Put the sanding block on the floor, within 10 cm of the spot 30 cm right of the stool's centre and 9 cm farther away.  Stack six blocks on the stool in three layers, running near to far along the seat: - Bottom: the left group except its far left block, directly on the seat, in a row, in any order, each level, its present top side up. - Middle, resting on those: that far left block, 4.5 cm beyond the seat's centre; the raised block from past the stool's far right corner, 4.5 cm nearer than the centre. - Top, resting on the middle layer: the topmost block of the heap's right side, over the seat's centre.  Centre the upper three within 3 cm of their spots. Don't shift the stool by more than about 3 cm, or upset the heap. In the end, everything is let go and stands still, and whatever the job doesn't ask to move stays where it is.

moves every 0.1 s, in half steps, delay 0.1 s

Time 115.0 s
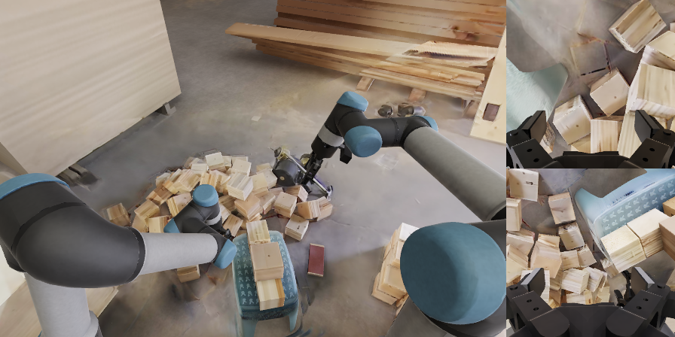C544 R542662407465593494469482407085 L459730391498600509416494554085

L422596512495542503500
L419596505495542503500
L418594501493542503500
L417590496493540503500
L420588491494538501500
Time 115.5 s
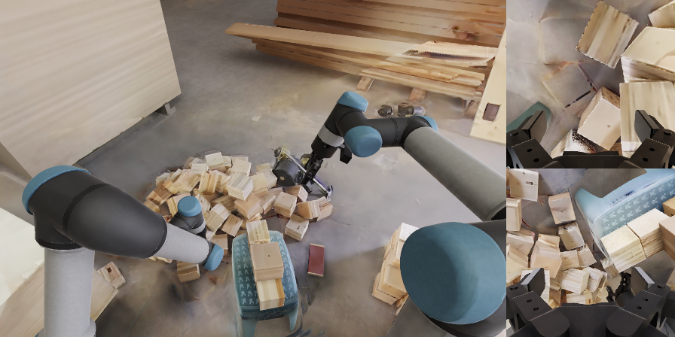C544 R542662407465593494469482407085 L443749393498600506436494576085

L423582485494536501500
L428578482494536501500
L433570479496534499500
L439564479496530499500
L446556476496526499500
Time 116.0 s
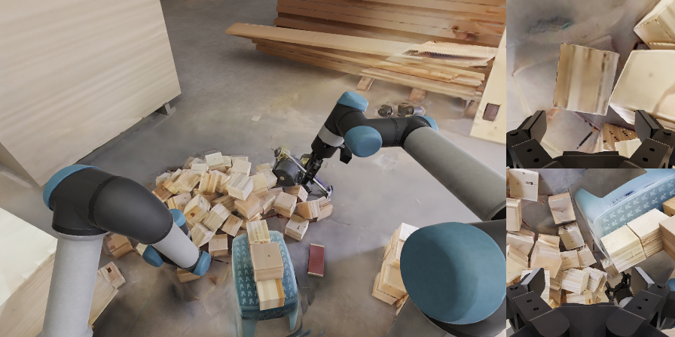C544 R542662407465593494469482407085 L425768390499600502462498593085

L455546480496522499500
L463538482498518500500
L474528486498514500500
L484518490498508500500
L493508496
